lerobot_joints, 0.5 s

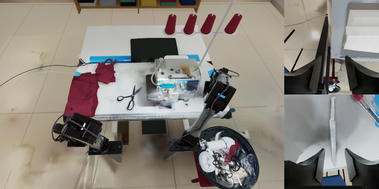R joints -35 123 93 -50 -3 -15, 344 -488 32, 18 -6 -98, -32 -95 0, 45. L joints 70 82 26 -29 -3 -20, 58 398 -28, -1 10 -99, 100 0 -1, 52. Camera -179 42 971, 51 -3 -86, -4 -100 2
{"right_j1.pos": -34.6, "right_j2.pos": 123.3, "right_j3.pos": 93.4, "right_j4.pos": -49.5, "right_j5.pos": -2.8, "right_j6.pos": -15.4, "right_grip.pos": 52, "left_j1.pos": 70.4, "left_j2.pos": 82.1, "left_j3.pos": 25.9, "left_j4.pos": -28.5, "left_j5.pos": -2.5, "left_j6.pos": -19.6, "left_grip.pos": 60}

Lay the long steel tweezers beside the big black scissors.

{"right_j1.pos": -34.7, "right_j2.pos": 124.2, "right_j3.pos": 90.4, "right_j4.pos": -46.1, "right_j5.pos": -3.5, "right_j6.pos": -15.9, "right_grip.pos": 51, "left_j1.pos": 69.8, "left_j2.pos": 84.1, "left_j3.pos": 24.5, "left_j4.pos": -22.5, "left_j5.pos": -2.7, "left_j6.pos": -20.1, "left_grip.pos": 60}
